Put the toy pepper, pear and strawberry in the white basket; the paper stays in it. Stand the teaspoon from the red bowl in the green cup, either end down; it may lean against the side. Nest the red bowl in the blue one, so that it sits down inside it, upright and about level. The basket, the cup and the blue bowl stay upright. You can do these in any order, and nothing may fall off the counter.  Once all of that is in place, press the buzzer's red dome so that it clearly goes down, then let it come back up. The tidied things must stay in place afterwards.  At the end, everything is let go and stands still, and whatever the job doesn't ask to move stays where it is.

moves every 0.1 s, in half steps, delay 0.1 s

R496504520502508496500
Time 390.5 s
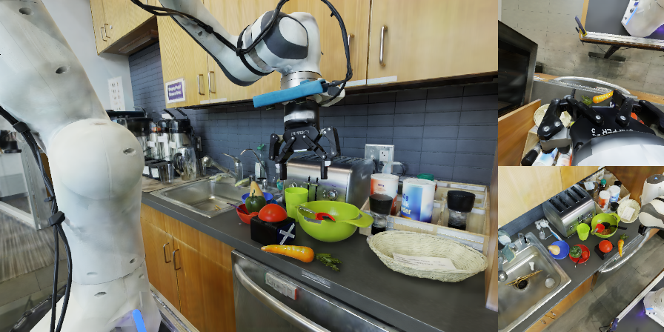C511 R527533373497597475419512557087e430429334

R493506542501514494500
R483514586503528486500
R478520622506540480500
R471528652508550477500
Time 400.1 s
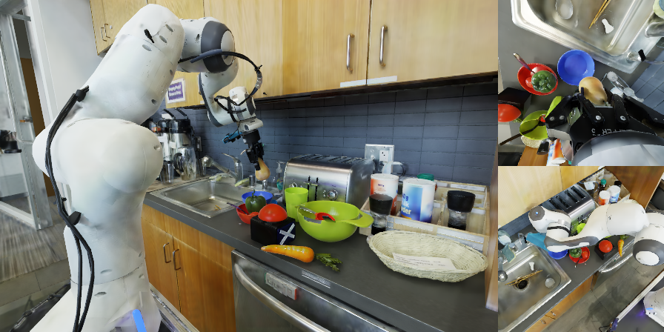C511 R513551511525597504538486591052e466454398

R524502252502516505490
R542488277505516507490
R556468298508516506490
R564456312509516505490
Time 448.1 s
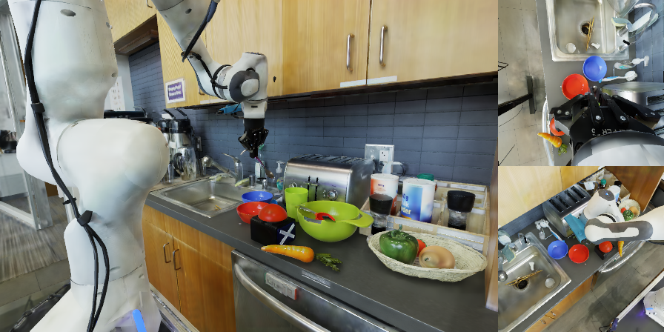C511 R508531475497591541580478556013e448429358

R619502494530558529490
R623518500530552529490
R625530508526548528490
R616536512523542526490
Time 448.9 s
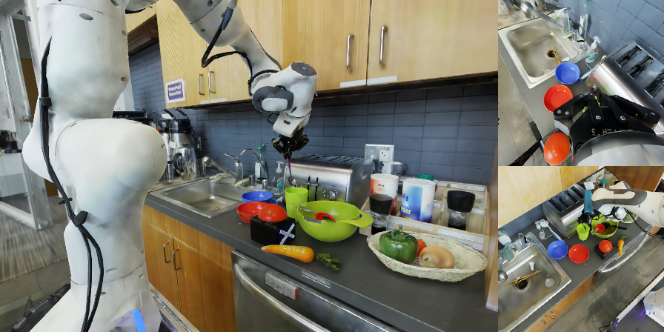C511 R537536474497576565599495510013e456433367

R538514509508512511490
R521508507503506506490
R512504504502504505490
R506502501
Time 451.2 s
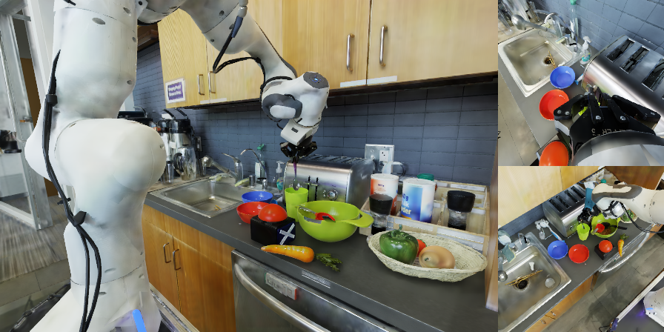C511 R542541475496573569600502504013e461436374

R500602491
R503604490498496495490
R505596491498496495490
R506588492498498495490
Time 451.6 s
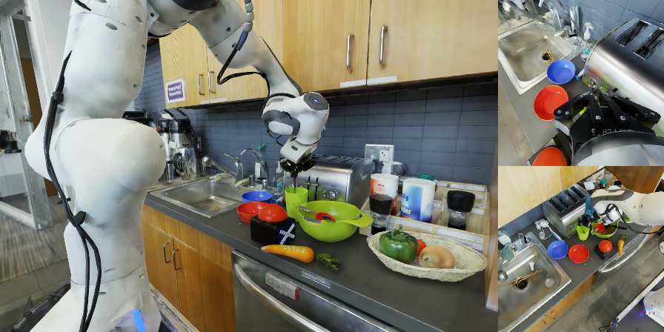C511 R541556474495573568600503504013e464440380

R509568496499498493490
R510550498501498494490
R512528499501498494490
R510514498501498494490
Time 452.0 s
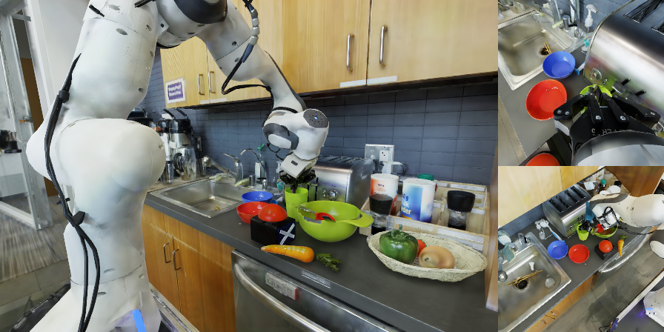C511 R541565474495574568600503505013e466443384

R509504500501500494490
R507502499501500494490
R505502498
R505504496501498494490
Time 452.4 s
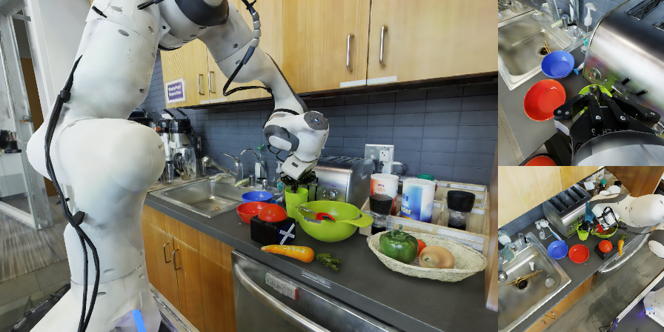C511 R541565474495573568600502505013e467444384

R505504496
R503502495
R502502496
hold
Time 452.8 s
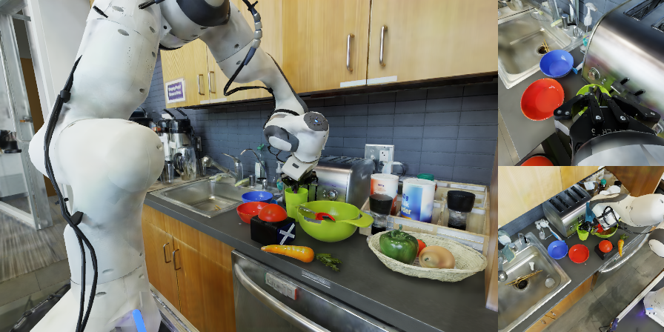C511 R542566474497573568600500505013e467444384

hold
hold
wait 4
R498500499499500502516
R498500499499500502516
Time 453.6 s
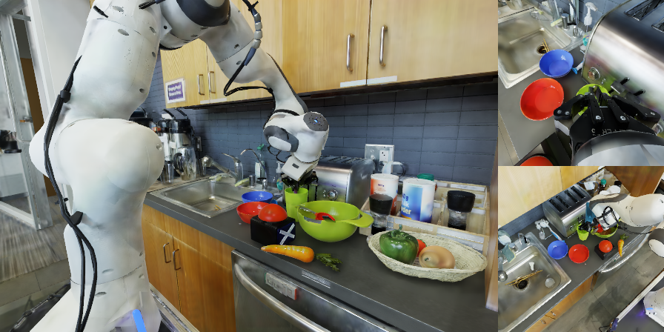C511 R542566474497573568600500505013e468444384

R498500499499500502516
R498500499499500502507
hold
hold
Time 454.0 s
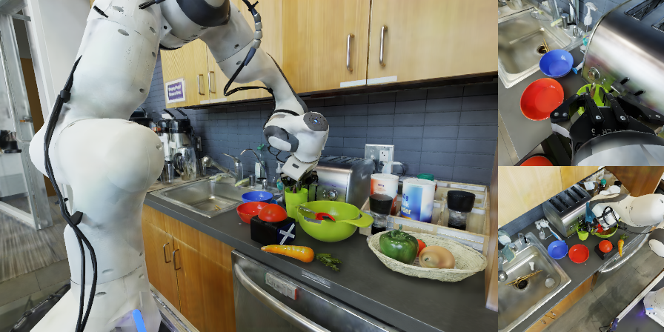C511 R542566474497573568600500505029e468444384

hold
hold
hold
hold
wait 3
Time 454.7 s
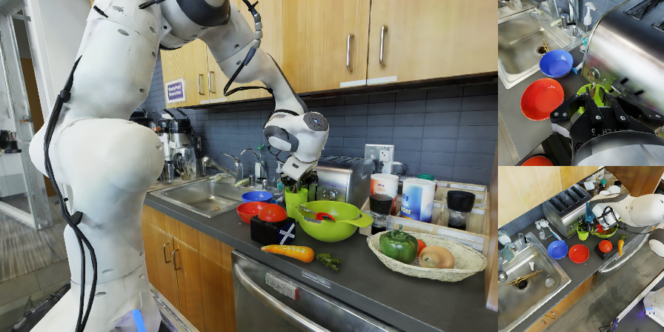C511 R542566474496573568600500505029e468444384

hold
hold
R498478492
R496454486
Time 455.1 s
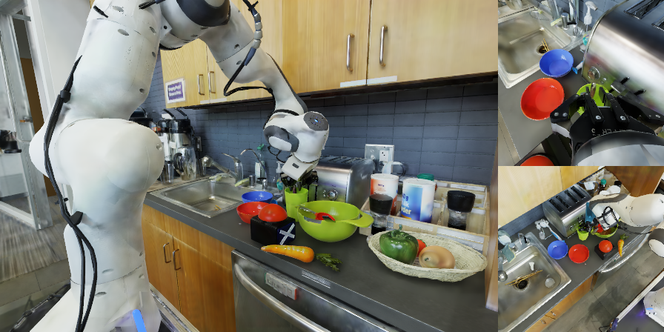C511 R542566473496574568600500505029e467443384

R474426481495496493500
R448404479489492487500
R405406479477486476500
R373418479467480469500
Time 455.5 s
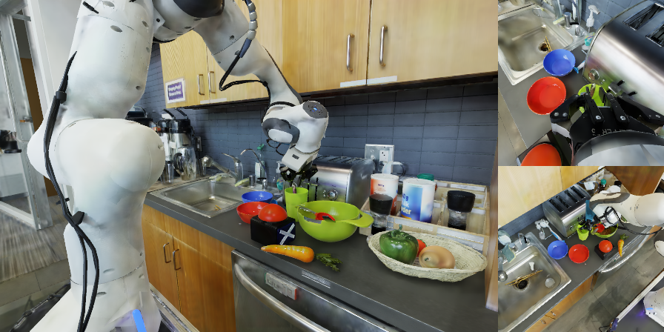C511 R539557471497578562599496510029e462439378

R349452476460476465500
R343480471460472465500
R386494471473480474500
R395512464473480474500
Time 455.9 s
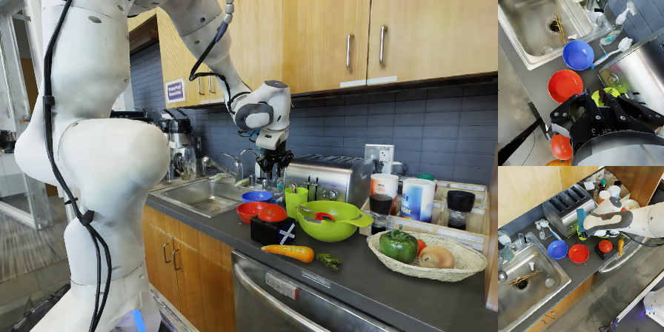C511 R520552470502589545596485525029e453433370

R401524461470478475500
R421518469477482479500
R413528476478482481500
R410534477478480481500
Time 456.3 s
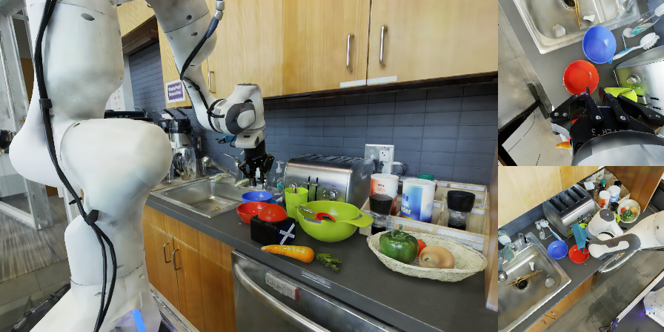C511 R506557465509595529590480538029e450431365

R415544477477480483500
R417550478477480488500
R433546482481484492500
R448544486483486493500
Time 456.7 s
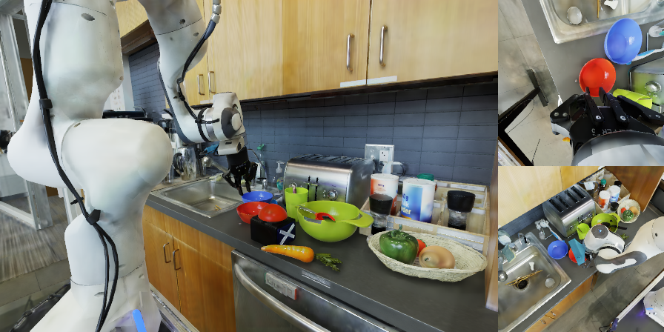C511 R492566460515598516584479550029e448431366

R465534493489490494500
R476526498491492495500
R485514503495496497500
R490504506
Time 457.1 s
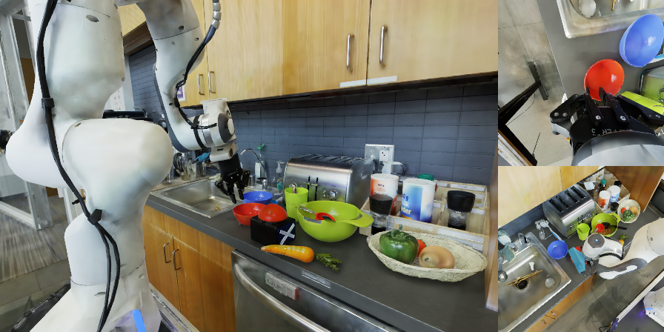C511 R488571458517598512581480554029e448432368

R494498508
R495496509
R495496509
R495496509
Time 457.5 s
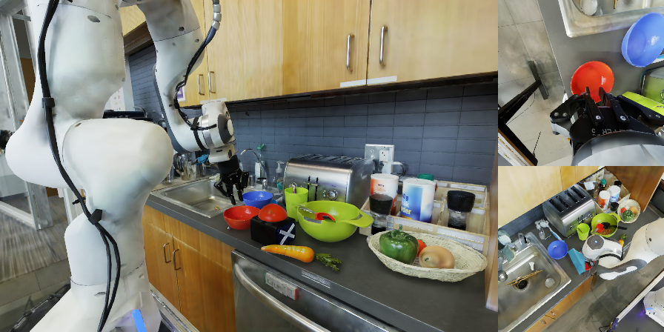C511 R487571458517598511581480555029e448432369

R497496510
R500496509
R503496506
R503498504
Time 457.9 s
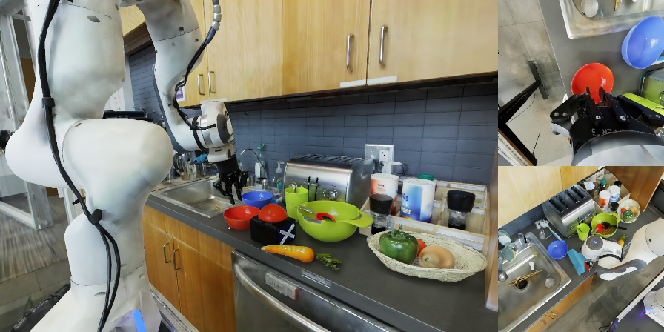C511 R487571459517598511581480555029e447432369

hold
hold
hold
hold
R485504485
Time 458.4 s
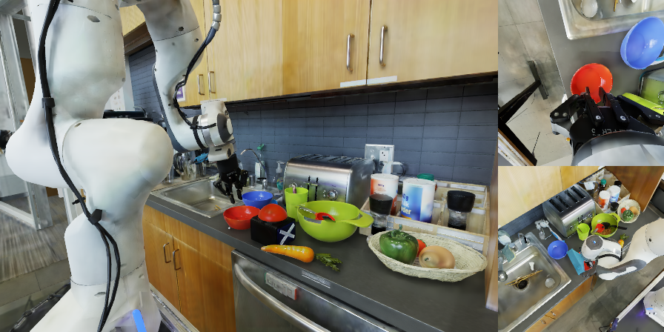C511 R487571459517598511581480555029e447432369

R469508472
R449510455
R435510440
R439514445
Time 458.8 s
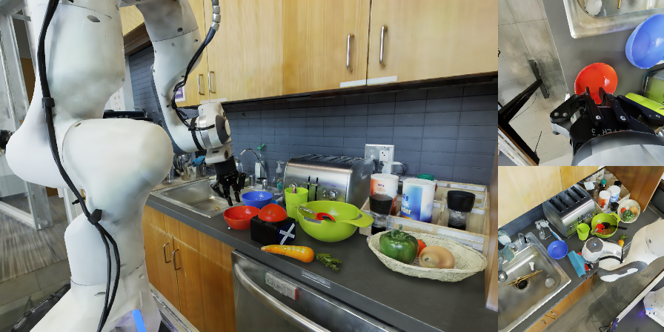C511 R484573456517598509581480555029e447432369

R448516454506498501500
R465526472508498502500
R480534487508498502500
R490542497507498504500
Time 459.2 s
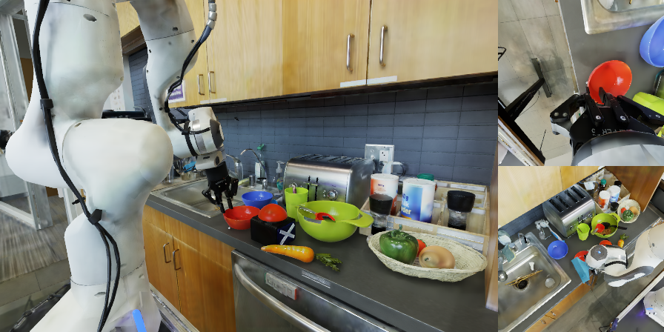C511 R478576451518598509581481556029e447431367

R499550502505500503500
R504548502
R505542503
R505526507506498501500
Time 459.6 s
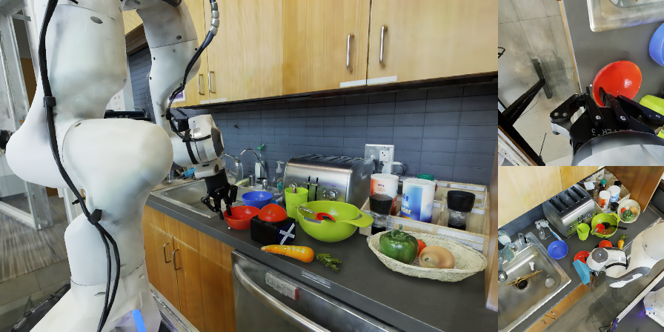C511 R477583449516598509581482556029e448433372

R504514509507498499500
R504504509507498499500
R502500508507500499500
R501498507
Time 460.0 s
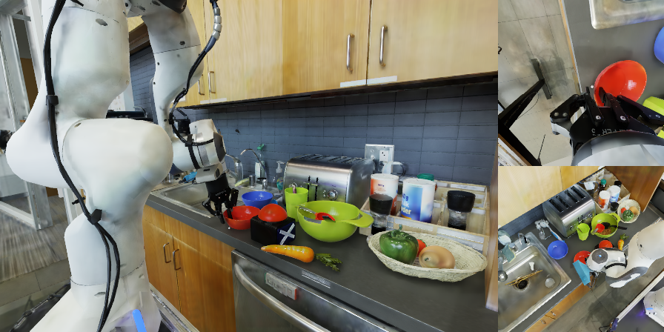C511 R478585450517598509581481556029e448434375

R501500507
R498500504504498500472
R496502500502498501472
R494502499500500500475
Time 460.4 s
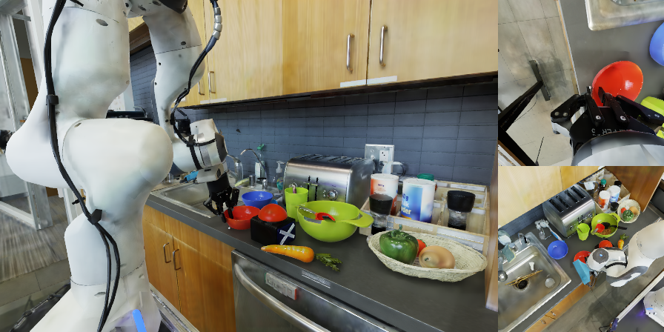C511 R479585451517598512581479555016e449434375

R495502497499500502485
R496500498500500500494
hold
hold
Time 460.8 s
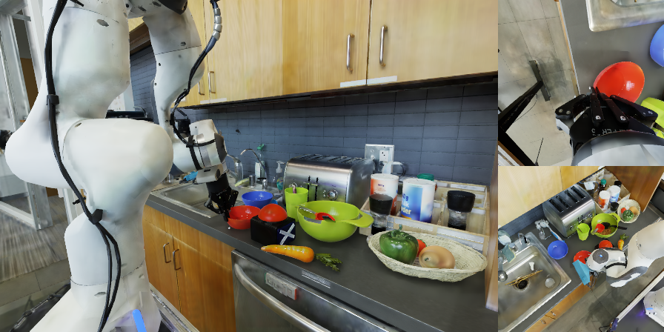C511 R478585451517598512581480556005e448434375

hold
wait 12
R497476496
R498452495
R505418516
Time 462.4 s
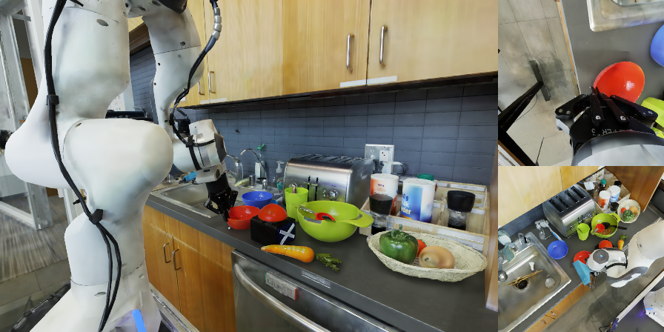C511 R478584450517598512581479555005e448433373

R514388537
R528392583
R539406623499498502496
R548438653
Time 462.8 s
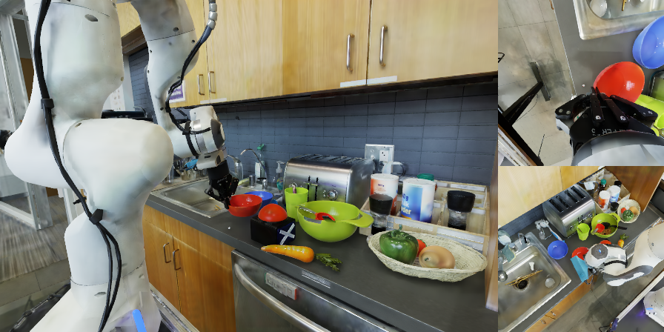C511 R481570458517598513582478554005e447432368

R550470670494496503496
R550496670492496502496
R547514666492496502496
R541522649494496503496
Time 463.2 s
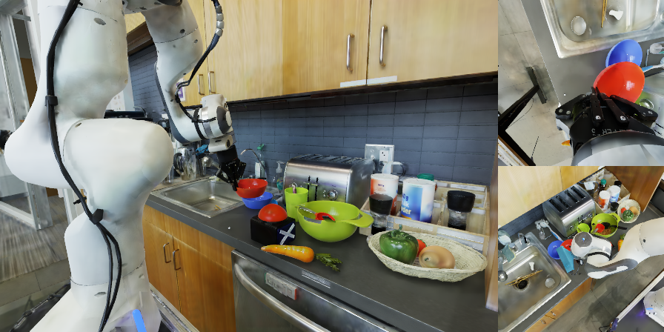C511 R487564476517598514582478553005e447434375

R536520633494496503496
R529522606494496506496
R523524585494496506496
R515530560494496506496
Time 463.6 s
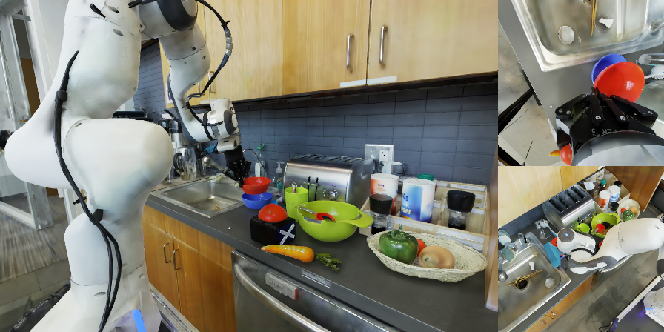C511 R492567493518598512581478554005e449441389

R510536544497496505496
R504538531497496505496
R500540525499496506496
R499538522499496506496
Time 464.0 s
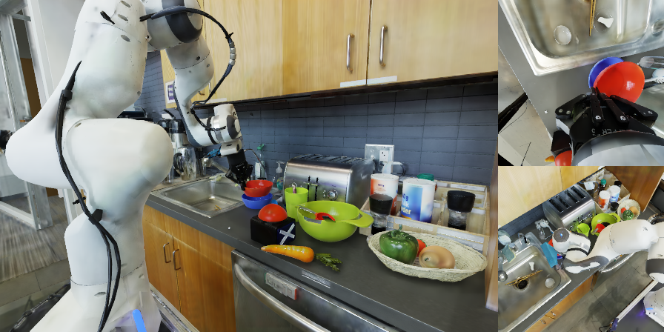C511 R493572495518598511581479554005e450445394

R501540523501496507496
R500536525502496505496
R500534525503496506496
R500524525502496505496
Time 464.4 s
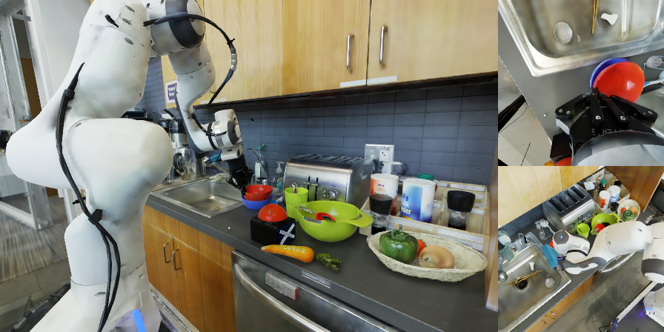C511 R493577495518598510581480555005e451447397

R501516523502496505496
R500508525502498505496
R500504525503498506496
R500502525503498506496
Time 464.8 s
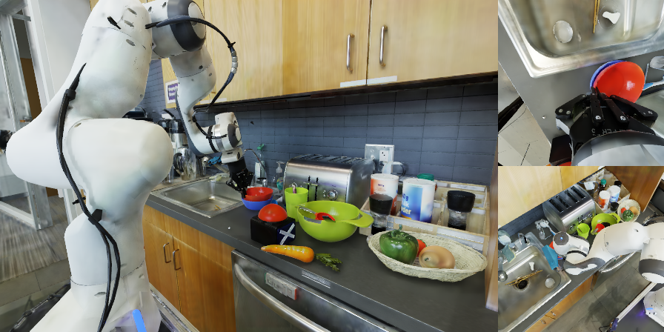C511 R493579495518598509581480555005e451448398

R501504523503498506496
R500504521
R501504514
R500504509
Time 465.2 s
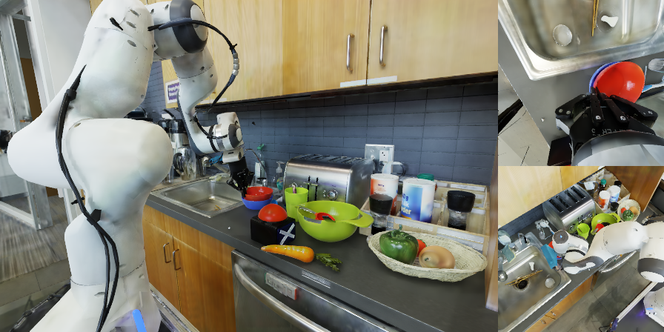C511 R493579497515598511581481555005e452449399

hold
hold
R497498496
R497498496
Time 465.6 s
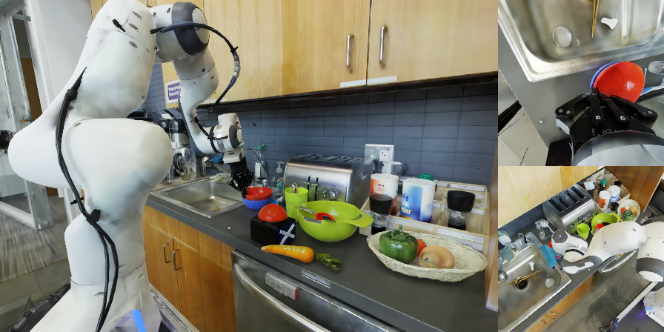C511 R493580498515598511581481555005e452450399

R500498496
R500498496
R500498496
R500498496
R500498496
R500498496
R500498496
R500498496
R500498496
R500498496
R498498495
R498498495
R498498495498500499516
R499498497498500499516
R499496497498500499515
R499498497498500499506
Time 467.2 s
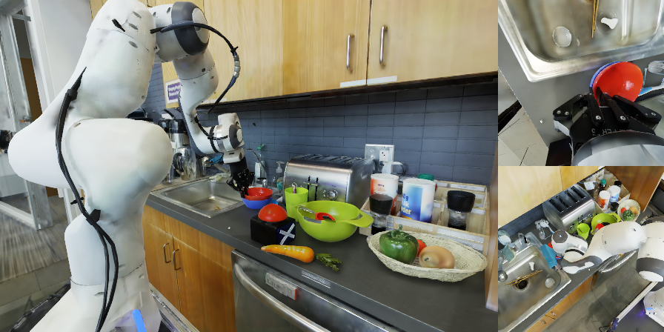C511 R493580498515598511581481555018e452450399

R498500495
R498502495
hold
hold
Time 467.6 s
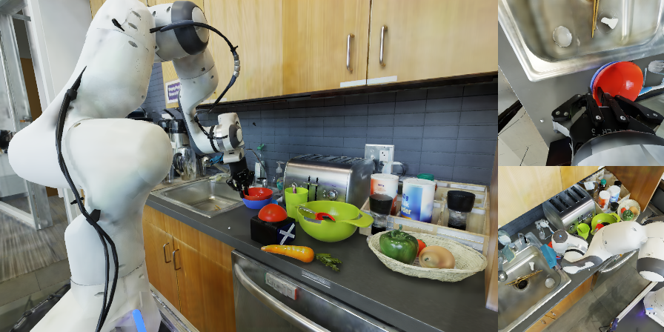C511 R493579498515598511581482555021e452449399

hold
hold
hold
hold
